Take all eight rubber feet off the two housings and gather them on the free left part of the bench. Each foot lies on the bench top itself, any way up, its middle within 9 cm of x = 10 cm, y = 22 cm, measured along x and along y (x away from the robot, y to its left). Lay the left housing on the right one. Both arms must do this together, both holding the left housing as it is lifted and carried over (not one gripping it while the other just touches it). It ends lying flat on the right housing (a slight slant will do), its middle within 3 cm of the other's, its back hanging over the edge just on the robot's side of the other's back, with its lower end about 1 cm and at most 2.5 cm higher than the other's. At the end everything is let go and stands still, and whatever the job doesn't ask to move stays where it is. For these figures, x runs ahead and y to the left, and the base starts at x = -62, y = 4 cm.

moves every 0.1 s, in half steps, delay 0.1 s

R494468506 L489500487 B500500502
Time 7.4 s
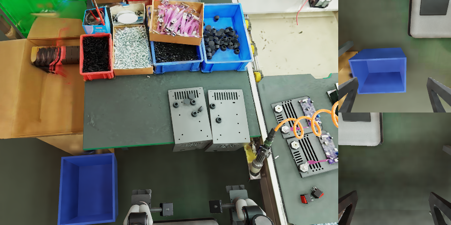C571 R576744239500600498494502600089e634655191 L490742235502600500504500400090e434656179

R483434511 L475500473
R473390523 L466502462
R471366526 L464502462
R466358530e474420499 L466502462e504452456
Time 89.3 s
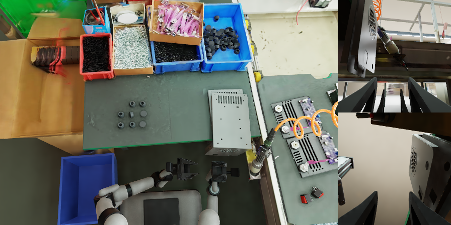C571 R579775276501400500503500600038e566813186 L549771276571430497496500400040e444788240

hold
hold
hold
hold
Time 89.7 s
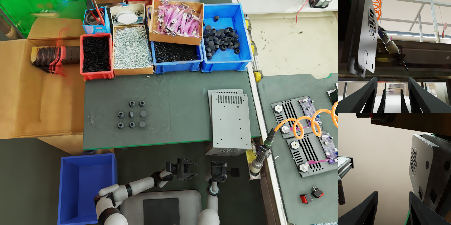C571 R578775275501400500503500600038e566813186 L549771276571430497496500400040e444788240

hold
hold
hold
hold
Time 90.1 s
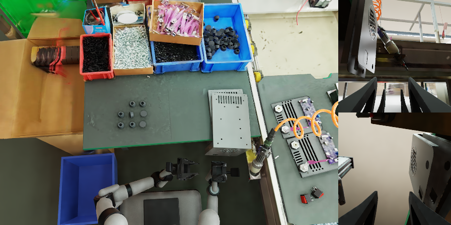C571 R578775275501400500503500600038e566813186 L549771276571430497496500400040e444788240

hold
hold
hold
hold
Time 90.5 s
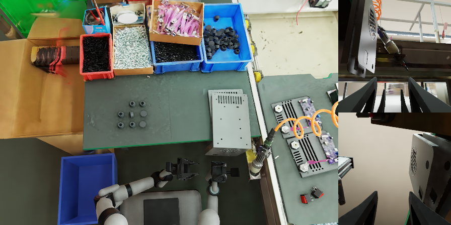C571 R578775275501400500503500600038e566813186 L549771276571430497496500400040e444788240

done
